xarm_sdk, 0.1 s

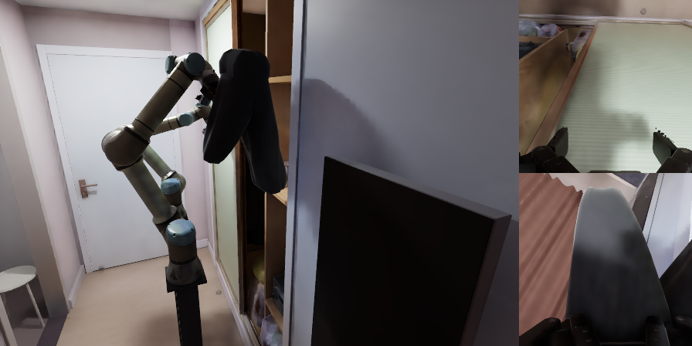R 189 -364 1708, 10 -87 -49, 90 29 -34, 47. L 370 363 1417, 46 -1 -89, -1 100 -1, 88. Camera -60 -1345 1765, 35 89 -29, 93 -36 0
right.set_servo_cartesian([188.8, -364.3, 1708.4, -145.4, 53.8, 136.7])
right.set_gripper_position(461)
left.set_servo_cartesian([369.7, 363.5, 1416.6, -179.1, 27.6, -179.0])
left.set_gripper_position(849)

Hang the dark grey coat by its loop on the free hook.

right.set_servo_cartesian([188.8, -367.5, 1711.4, -145.4, 54.1, 136.9])
right.set_gripper_position(76)
